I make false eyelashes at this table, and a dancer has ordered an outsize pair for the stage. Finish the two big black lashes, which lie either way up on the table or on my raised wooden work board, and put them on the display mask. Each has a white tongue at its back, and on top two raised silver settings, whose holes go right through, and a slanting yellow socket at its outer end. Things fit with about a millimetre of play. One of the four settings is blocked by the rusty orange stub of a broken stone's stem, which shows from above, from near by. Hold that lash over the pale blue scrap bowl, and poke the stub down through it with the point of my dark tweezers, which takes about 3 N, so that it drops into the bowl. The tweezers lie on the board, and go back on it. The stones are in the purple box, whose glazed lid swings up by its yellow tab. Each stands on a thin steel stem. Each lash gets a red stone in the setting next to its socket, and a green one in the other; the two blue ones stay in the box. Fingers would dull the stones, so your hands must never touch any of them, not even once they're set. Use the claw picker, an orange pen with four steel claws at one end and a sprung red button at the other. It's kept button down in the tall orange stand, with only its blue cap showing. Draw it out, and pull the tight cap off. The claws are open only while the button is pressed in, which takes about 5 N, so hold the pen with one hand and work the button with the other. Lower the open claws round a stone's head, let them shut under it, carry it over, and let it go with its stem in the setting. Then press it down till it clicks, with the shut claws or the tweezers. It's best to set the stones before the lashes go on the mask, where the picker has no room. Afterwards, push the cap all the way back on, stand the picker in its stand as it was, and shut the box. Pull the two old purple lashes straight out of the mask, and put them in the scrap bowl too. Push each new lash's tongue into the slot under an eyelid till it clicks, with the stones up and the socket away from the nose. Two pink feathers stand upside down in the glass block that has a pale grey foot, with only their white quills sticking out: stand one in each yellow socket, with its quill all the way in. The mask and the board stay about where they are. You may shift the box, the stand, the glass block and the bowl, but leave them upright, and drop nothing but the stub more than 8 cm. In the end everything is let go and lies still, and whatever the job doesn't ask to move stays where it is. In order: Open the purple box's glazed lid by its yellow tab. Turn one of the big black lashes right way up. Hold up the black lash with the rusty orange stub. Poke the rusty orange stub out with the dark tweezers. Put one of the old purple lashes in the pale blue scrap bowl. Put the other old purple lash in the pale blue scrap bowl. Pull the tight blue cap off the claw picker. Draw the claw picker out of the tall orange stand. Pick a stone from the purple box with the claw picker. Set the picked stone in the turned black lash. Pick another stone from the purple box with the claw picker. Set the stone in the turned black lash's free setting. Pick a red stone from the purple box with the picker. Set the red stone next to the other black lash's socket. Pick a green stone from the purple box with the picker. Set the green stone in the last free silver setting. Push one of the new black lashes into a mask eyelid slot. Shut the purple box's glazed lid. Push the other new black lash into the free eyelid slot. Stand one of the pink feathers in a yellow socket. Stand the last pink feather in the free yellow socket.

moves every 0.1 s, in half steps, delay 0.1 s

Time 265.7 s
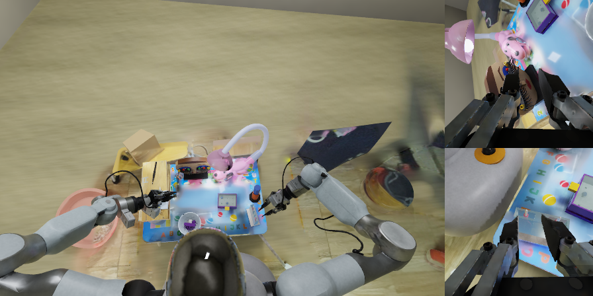C562 R536793324433564462449497586026e623708275 L439775340576553537467581451022e357665261

hold
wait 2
R485516492500500500493
R470530485500500500493
R470530478498498501494
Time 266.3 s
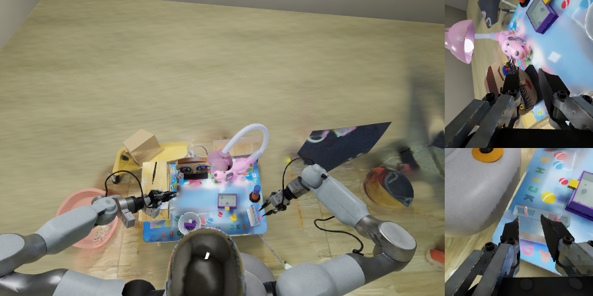C562 R535796323432564463450497587023e623709275 L439775340576553537467581451021e357665261

R478520484
R487512492
R491510492
R494508494500500500487
